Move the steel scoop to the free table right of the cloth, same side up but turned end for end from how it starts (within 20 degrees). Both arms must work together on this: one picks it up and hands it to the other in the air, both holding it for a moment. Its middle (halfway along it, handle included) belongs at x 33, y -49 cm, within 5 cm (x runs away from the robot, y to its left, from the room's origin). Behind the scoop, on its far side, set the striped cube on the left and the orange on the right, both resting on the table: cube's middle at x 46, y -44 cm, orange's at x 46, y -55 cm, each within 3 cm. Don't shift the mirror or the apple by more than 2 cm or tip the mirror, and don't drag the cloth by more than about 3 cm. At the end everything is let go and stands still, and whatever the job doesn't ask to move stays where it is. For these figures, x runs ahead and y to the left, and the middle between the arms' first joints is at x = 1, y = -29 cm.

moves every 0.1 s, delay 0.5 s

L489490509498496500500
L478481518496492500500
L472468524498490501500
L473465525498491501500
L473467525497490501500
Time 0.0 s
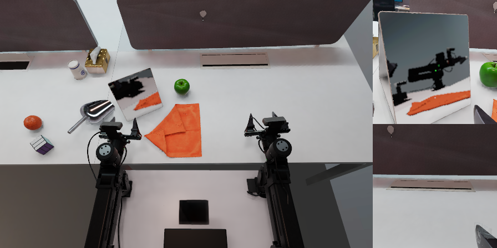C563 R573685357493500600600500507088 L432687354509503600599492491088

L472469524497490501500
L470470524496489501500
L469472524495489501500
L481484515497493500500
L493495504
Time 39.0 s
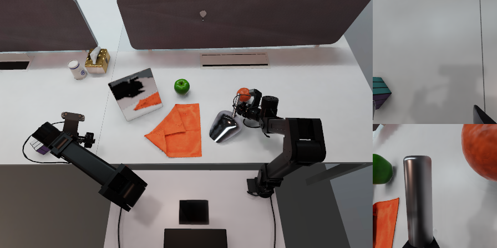C563 R551712383440547565568573510009 L379693338466575557592539504087

R516490483 L469501496505483493500
R514490481 L468501495505483493500
R511488483498498500540 L468501494506483494500
R509486485498498500540 L469500494506484494500
R508482487499499499528 L469500495505484494500
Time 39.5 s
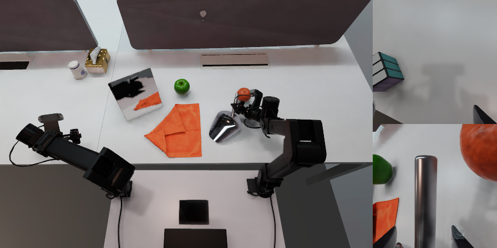C563 R553711382441547566569572511046 L364694335460576551591525533087

R506482489499499499509 L471500496505486495500
R504489493 L481501496503490497500
R503491494 L485502497503492498500
R503490494 L486502498502493498500
R503489495 L486503498502494498500
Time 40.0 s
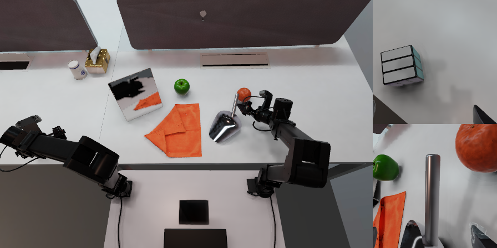C563 R559703375441547566569572511083 L350694333456577547581511558087

R503492495 L488502498501495499500
R502496497 L492501498501496500500
L494502499
L493505499500498500500
L493507500
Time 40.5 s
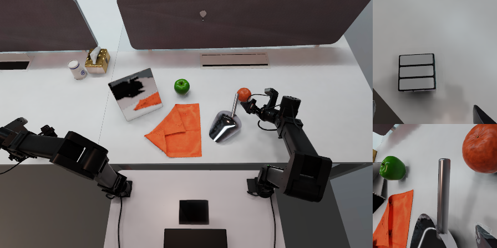C563 R561696372441547566569571511088 L341695332454577545572502569087

L493507500499498500500
L494504500
L496502499
L497500499
L498500499
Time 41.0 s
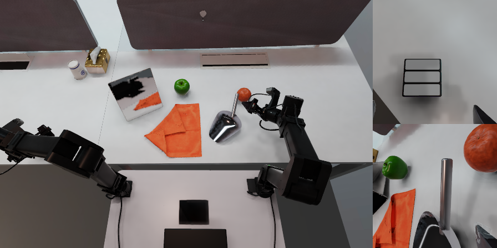C563 R562694371441548565569571510088 L338697332454577545569500572087

hold
hold
hold
hold
hold
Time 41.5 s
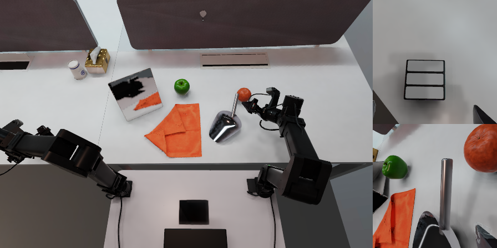C563 R562694371441548565569571511088 L337698332453577544568500573087

hold
L494513504
L488525508
L487532510500501500500
L488532510
L489528510
L490526509
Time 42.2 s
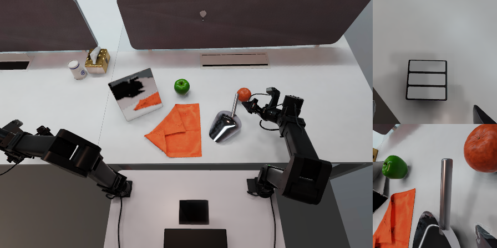C563 R562694371441548565569571511088 L336698332452577543568501574087

L492520507
L495515505
L498508502501500500460
L500503500501500499460
L502501500501500499460
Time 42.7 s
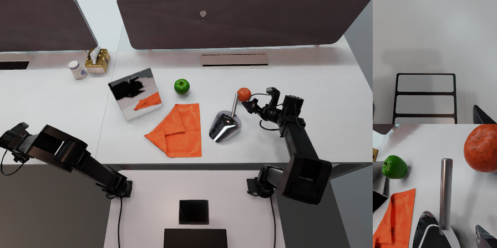C563 R562694371441548565569571511088 L330713336453577543569501573087

L502501500500500499460
L502501500500500499460
L502502500500500499460
L508483500500502499490
L513465500500504499490
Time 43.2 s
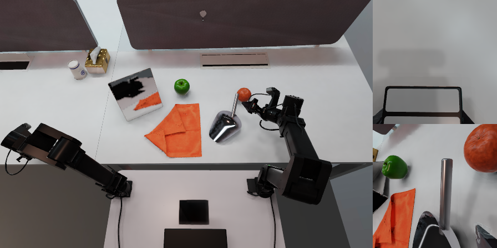C563 R562694371441548565569571511088 L328718338453577544569501573056

L525455501501510500490
L534456501501514501490
L547463499500518500490
L552465499500520500490
L554466500500522500490
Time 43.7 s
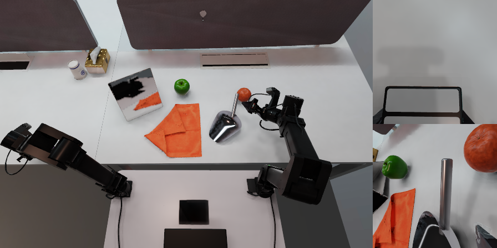C563 R562694371441548565569571511088 L330715337455578543569500572056

L556468499500523499490
L556467499500523499490
L556465500500523500490
L557466500500523500490
L558466500501523499490
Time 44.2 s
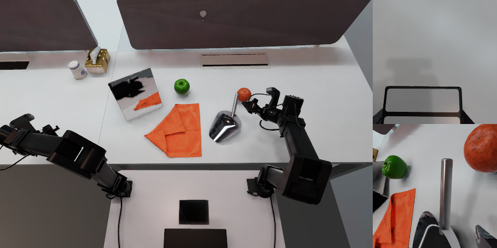C563 R562694371441548565569571511088 L348695338465577554584500555056

L552472500501520498490
L545478500501517498490
L540481500501515499490
L528486501501511499490
L529489501502511499490
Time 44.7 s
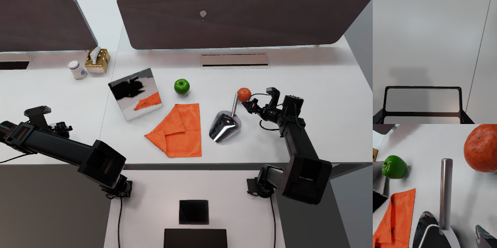C563 R562694371441548565569571511088 L373678337484577562597501524056

L535491501502512499490
L542489501502514499490
L529492501502510498490
L529496500502509498490
L535497501501511499490
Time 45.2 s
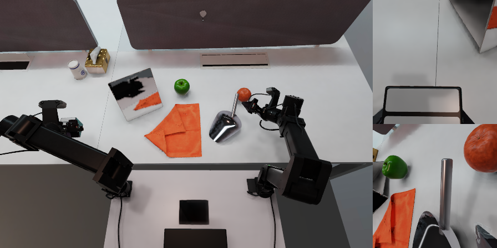C563 R562694371441548565569571511088 L390669337498578563600500502056

L542497500501513498490
L528500499500508498490
L527501498500507498490
L532501499500509498490
L534500499500510499490
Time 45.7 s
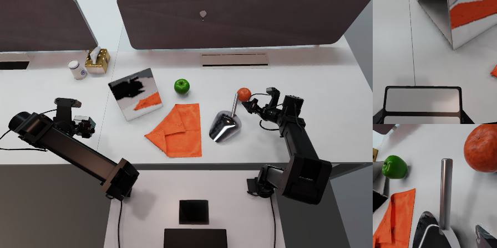C563 R562694371441548565569571511088 L405666337509577563599501485056

L524501499499506499490
L518501500499504499490
L516501501500504499490
L514500501500504499490
L511500501
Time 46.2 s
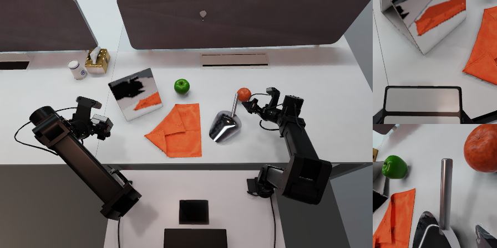C563 R562694371441548565569571511088 L421666336520576561595501467056

L509500501500502500490
L508500501
L507500501500502500490
L507500501
L507500501500502500490
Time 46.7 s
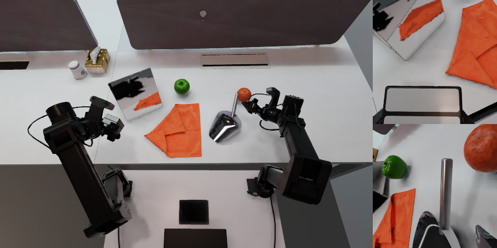C563 R562694371441548565569571511088 L430666336526576559591500459056

L505500501
L502500501
hold
hold
hold
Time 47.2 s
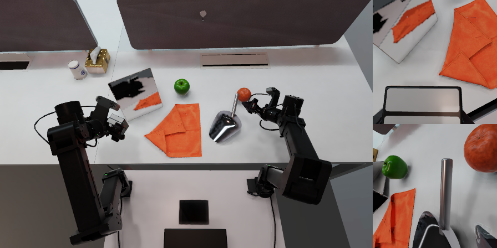C563 R562694371441548565569571511088 L434666336528577557589500455056

hold
hold
hold
L500500502
L500497507500502500490
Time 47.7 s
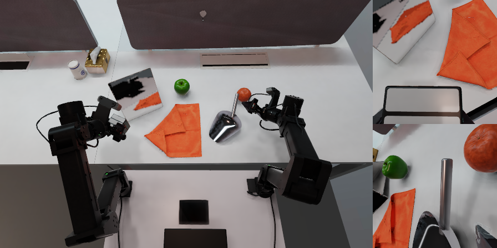C563 R562694371441548565569571511088 L435666336529577557589500455056

L501494513500503500490
L503490520501504500490
L504487527501505500490
L506486535501506500490
L510487541501507500490
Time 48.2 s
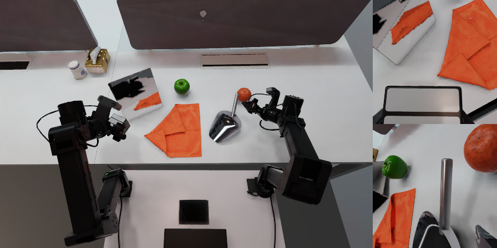C563 R562694371441548565569571511088 L435666337529577557589500455056

L515488547501508500490
L521490551501508500490
L528494555501508500490
L536498558501509500490
L544503559501509500490
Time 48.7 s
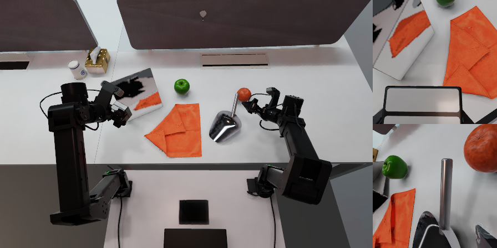C563 R562694371441548565569571511088 L437662349534577553585499447056

L552509558501510500490
L560515554502510500490
L567520549502510500490
L573524543502509500490
L577528536502509499490
